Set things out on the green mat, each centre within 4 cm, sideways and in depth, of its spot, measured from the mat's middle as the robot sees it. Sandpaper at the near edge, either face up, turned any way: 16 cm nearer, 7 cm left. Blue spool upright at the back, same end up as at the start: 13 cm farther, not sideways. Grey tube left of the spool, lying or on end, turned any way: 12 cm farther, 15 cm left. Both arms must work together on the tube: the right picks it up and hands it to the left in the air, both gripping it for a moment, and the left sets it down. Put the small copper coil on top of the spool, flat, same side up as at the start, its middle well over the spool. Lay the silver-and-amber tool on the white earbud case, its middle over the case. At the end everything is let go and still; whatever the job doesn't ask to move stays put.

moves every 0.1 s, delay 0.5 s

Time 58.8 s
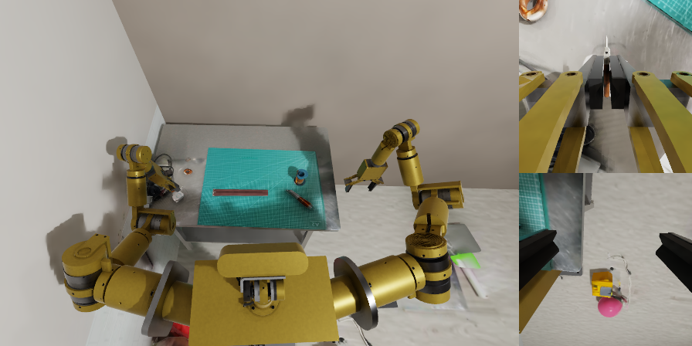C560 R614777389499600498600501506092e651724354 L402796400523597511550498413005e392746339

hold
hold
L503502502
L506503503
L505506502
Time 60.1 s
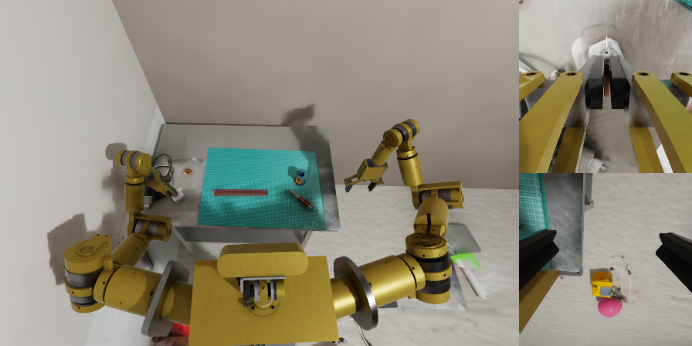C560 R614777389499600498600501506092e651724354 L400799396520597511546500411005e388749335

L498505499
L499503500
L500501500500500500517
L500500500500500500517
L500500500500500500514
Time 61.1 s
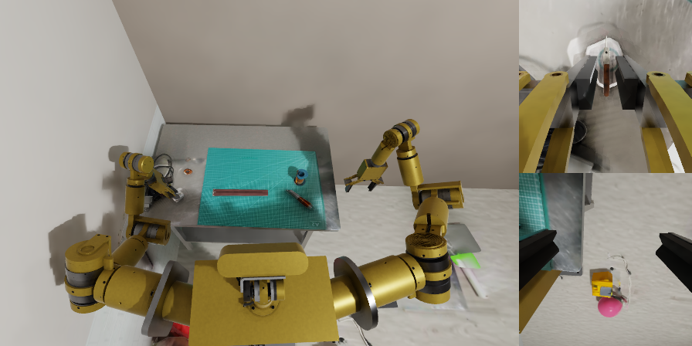C560 R614777389499600498600501506092e651724354 L401803396520597510546500411019e387751333

L500488500500499500531
L500488500500499500520
L500492501
L500497501
hold
hold
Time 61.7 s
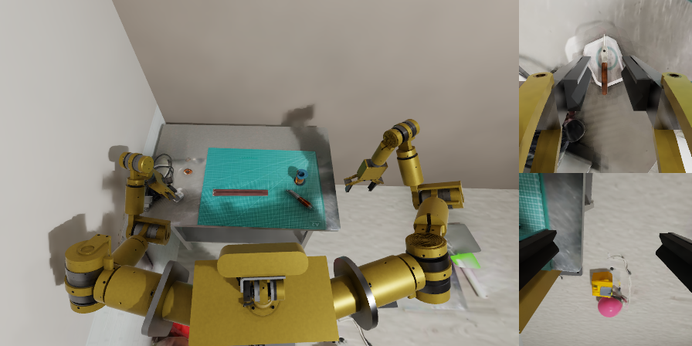C560 R614777389499600498600501506092e651724354 L401802395520597510547499412039e387751333

hold
R497503504501499500500e498501500
R487510514504498500500e494506500
R474517526509496501500e489511500
R461523535513494501500e483516499
R452525539515492501500e479518498
R442522541516489503500e476519497
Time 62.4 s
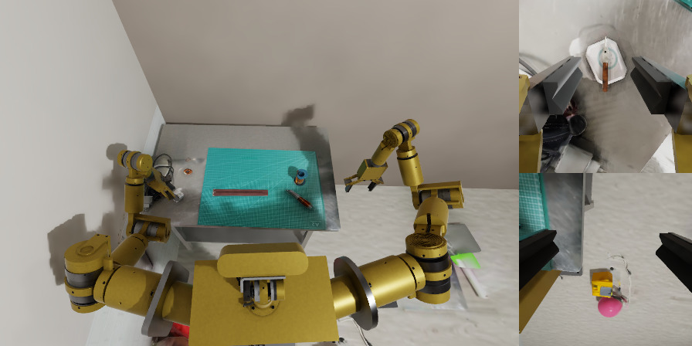C560 R614777390499600499600501506092e650725354 L401800396520597510547499412050e387750335

R434516539518488504500e475520496
R430509534518488504500e475519495
R430503526517487504500e476517495
R436498519515488504500e480514495
R450496510511491503500e484510496
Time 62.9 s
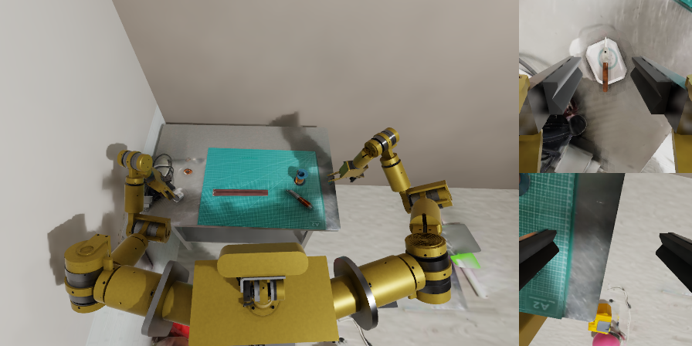C560 R595786407496598521599501516092e643730353 L401799396520597510547499412050e387750335

R469496504506495502500e490506497
R488499500502498501500e496503498
R497500499
hold
hold
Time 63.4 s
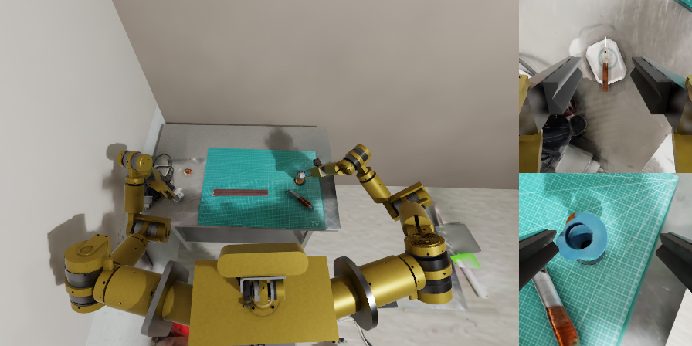C560 R561788423481585548593500537092e633739351 L401799396520597510547499412050e387750335

hold
R500504500500500500490
R501508500500500500490
R501510499500500500493
R501510499
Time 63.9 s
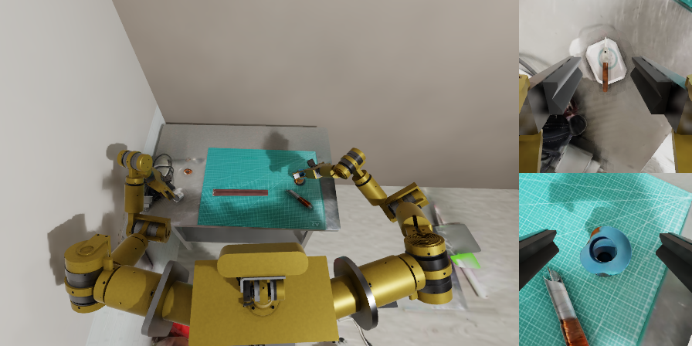C560 R555788423478583551592500540092e630740350 L401799396520597510547499412050e387750335

R500507499
R500506500
R500507500e505498500
R501508499e506498500
R502506500
R501505500
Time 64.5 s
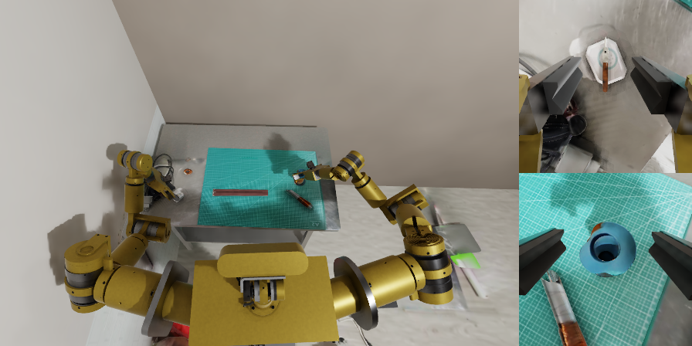C560 R555791423477583551591500540081e631742348 L401799396520597510547499412050e387750335

R500505500
R500504499
R500501499500500500460
R500500500500500500460
R500500500500500500466
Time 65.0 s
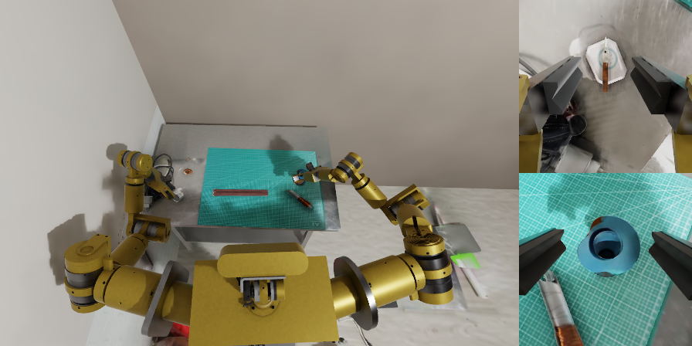C560 R554794423477583551591500541081e632742348 L401799396520597510547499412050e387750335

R500500500500500500482
R500500500500500500482
R500500500500500500482
R500494500
R500488500
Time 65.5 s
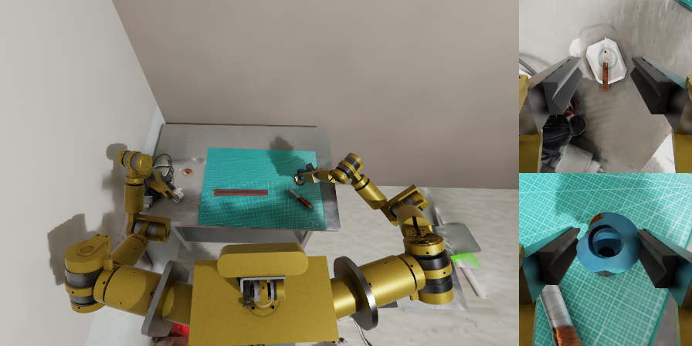C560 R555795423477583551591500541055e632742347 L401799396520597510547499412050e387750335

R500485501
R500490502
R500496502e503495503
hold
hold
hold
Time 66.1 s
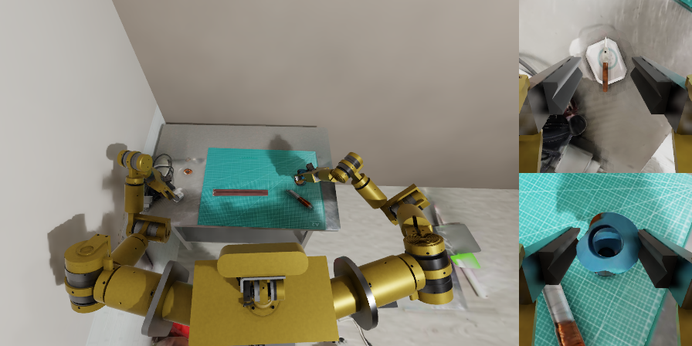C560 R555793422477583551591500541055e632741348 L401799396520597510547499412050e387750335

hold
R498500503e498499501
R492497512500500501490e491499503
R484494523501500502490e482499506
R476491532502501503490e473499508
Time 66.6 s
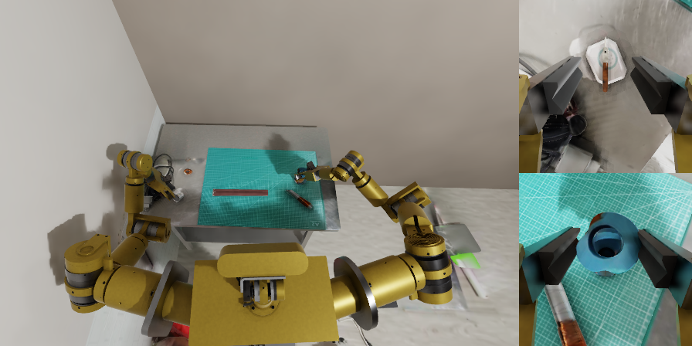C560 R555791423477583551591500541055e631740350 L401799396520597510547499412050e387750335

R470490536502501504490e465497510
R465492537501499503490e460494511
R460493535500498502490e454490511
R454495530500498502490e451487510
R451498522500496501490e451485507
R451502514498494500490e452483505
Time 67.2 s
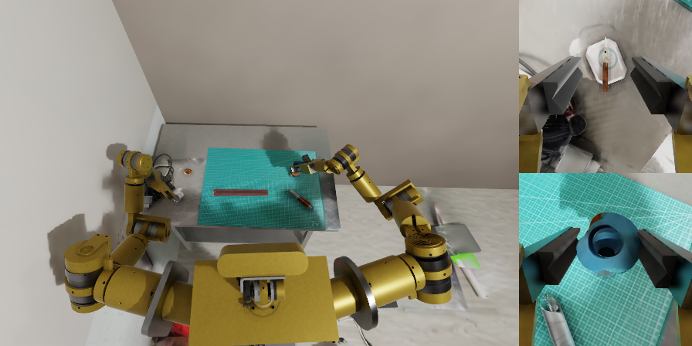C560 R548790434476582553592501540055e624739352 L401799396520597510547499412050e387750335

R448502506498493500490e453481503
R450503498498493499490e458481500
R454505492498493498490e463481499
R460504490499493498490e470484498
R469502490499494499490e479488497
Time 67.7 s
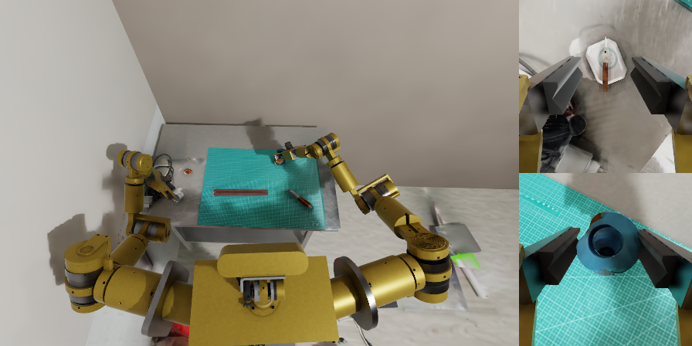C560 R527789450472581552589502545055e601733355 L401799396520597510547499412050e387750335

R481501493500496500490e488493498
R492500497e495497499
hold
hold
hold
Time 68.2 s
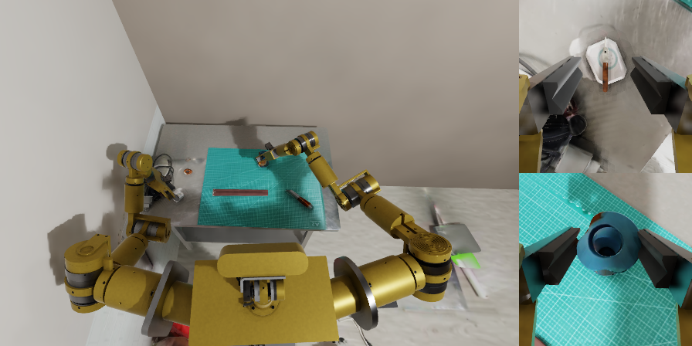C560 R505792447469583546583500556055e582725355 L401799396520597510547499412050e387750335

hold
R499503501
R498506501
R497508500
R498509500
R499506499
R500504499
R500504500
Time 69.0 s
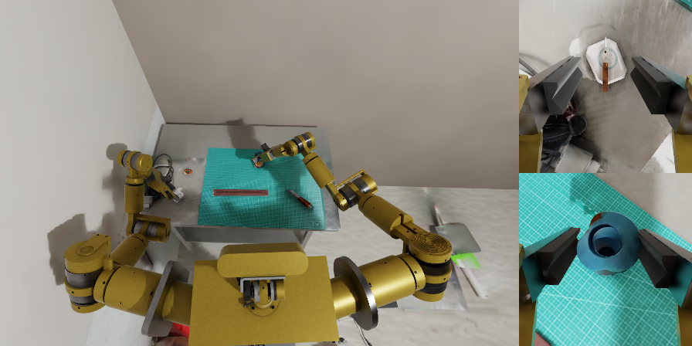C560 R502793446468583545582500558055e579723354 L401799396520597510547499412050e387750335

R500503500499500499524
R500501500499500500524
R499500500500500500519
hold
hold
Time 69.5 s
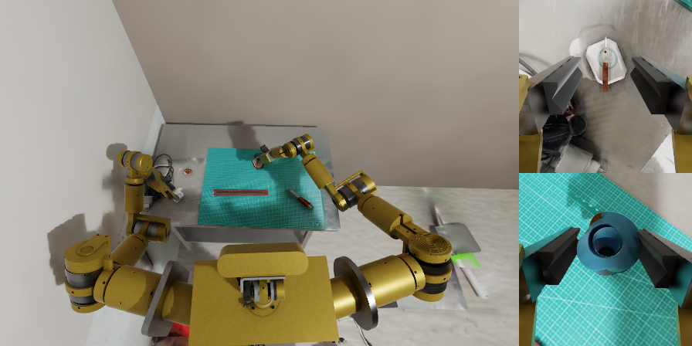C560 R501795447467583546581500558055e578723354 L401799396520597510547499412050e387750335

hold
hold
R501494500
R501488500
R500485501
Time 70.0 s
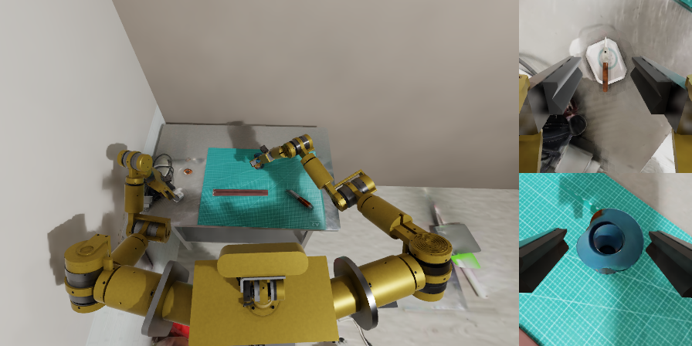C560 R501796446468583545581500558077e578722354 L401799396520597510547499412050e387750335

R499485501
R499485501
R499488501
R500494501
hold
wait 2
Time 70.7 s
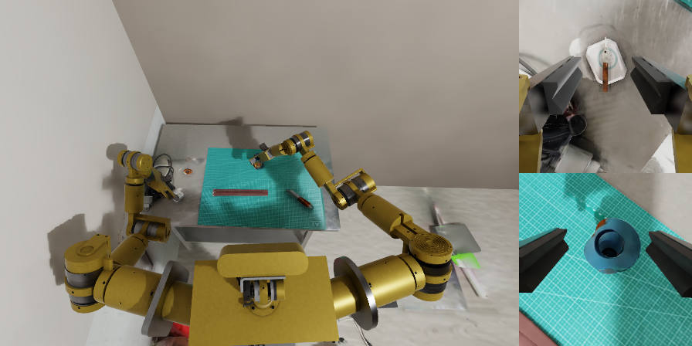C560 R500789446468584545581500558077e577721355 L401799396520597510547499412050e387750335

hold
R502501499e502502500
R509502496498501501500e507507500
R518504491496501501500e514513500
R526507485495500500500e520518499
R533509479495500500500e526523497
R540510473494499499500e532527495
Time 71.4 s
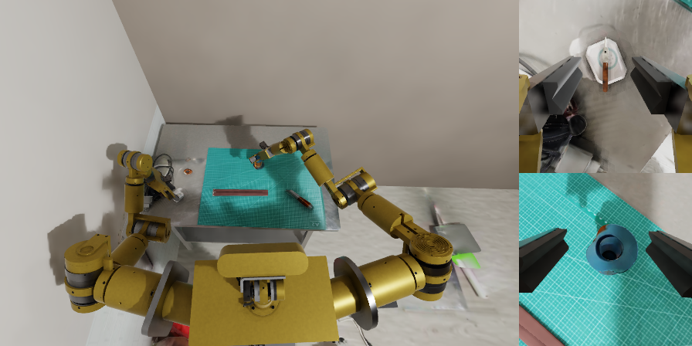C560 R500787446468583545581500558077e578721355 L401799396520597510547499412050e387750335

R546512465494498498500e535527493
R548512457494497497500e538527491
R551513450494495495500e540525489
R553513447494493493500e539523487
R552513445495492492500e538520486
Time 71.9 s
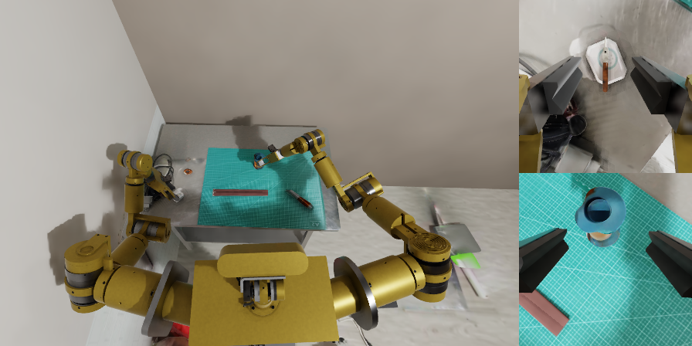C560 R514790436467587536581506559077e589730354 L401799396520597510547499412050e387750335

R550513445496493492500e537518485
R547512449497493492500e532515485
R540510456497493492500e526511488
R531507467498495494500e519506491
R519505481499497496500e512504494
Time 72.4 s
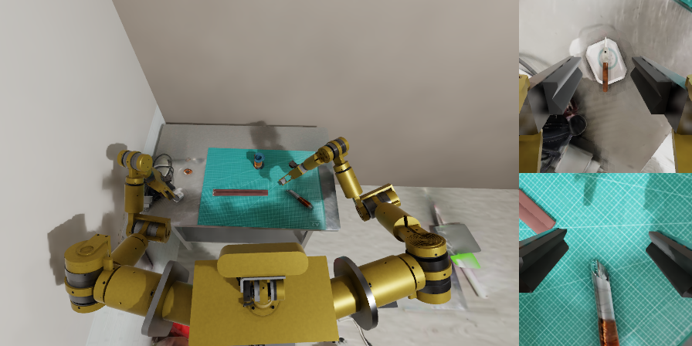C560 R538795412471593524575506565077e606741350 L401799396520597510547499412050e387750335

R508503493e505501498
hold
hold
hold
hold
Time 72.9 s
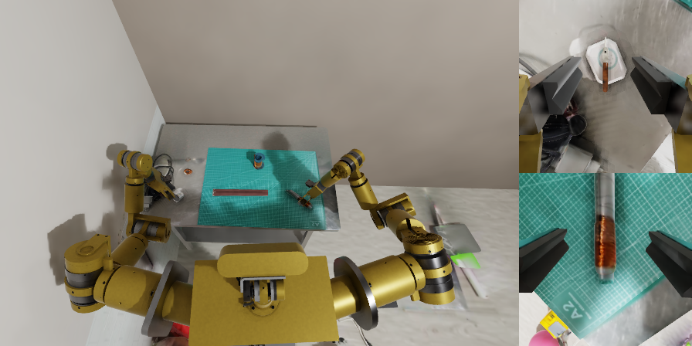C560 R558799390481597516568501574077e620747345 L401799396520597510547499412050e387750335

R500503499500500500475
R500507498500499500475
R500510498500499500483
R501511498
R501508497
R500507498
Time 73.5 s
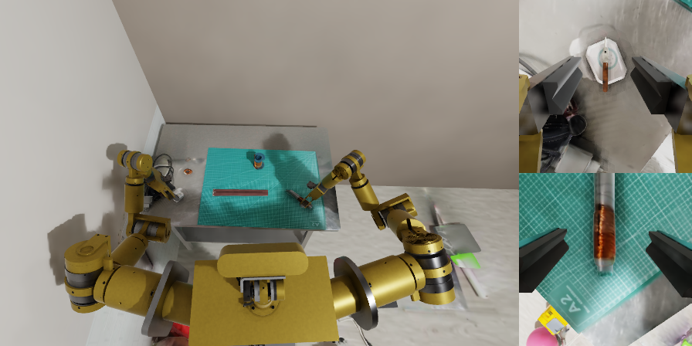C560 R559800389482597516567500574069e621748344 L401799396520597510547499412050e387750335

R500507499499499500500e507499500
R500507498e508498500
R502507500
R500504500
R500503499
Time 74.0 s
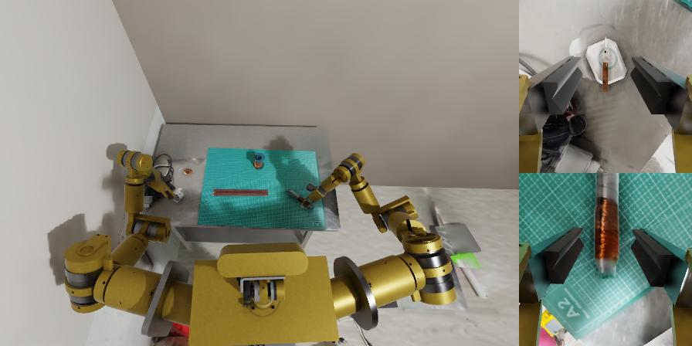C560 R559804388482597516567500575050e623749342 L401799396520597510547499412050e387750335

R500504500
R500503500
R500501499500499500460
R500501499500499500460e505498501
R501501500500500500472
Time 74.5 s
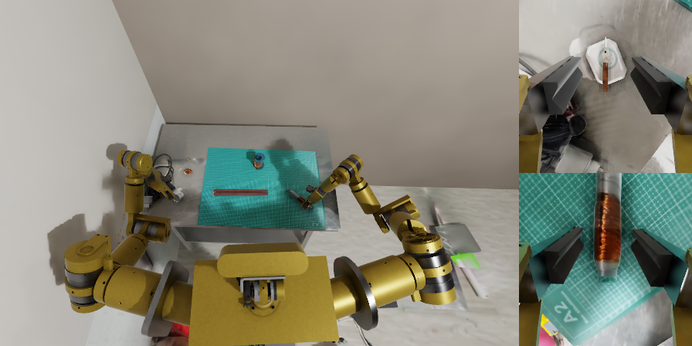C560 R559807388482597515566501575050e625749342 L401799396520597510547499412050e387750335

R501500501500500500485
R500500500500500500485
R500500500500500500485
R500494500
R500488500
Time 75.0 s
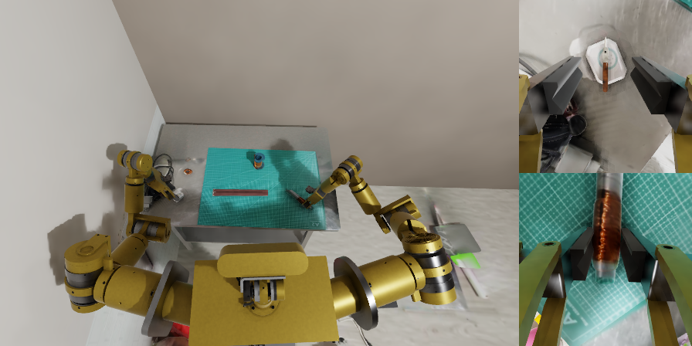C560 R559808388481597515565501576026e625749342 L401799396520597510547499412050e387750335

R499486501
R499491502
R499497501
hold
hold
hold
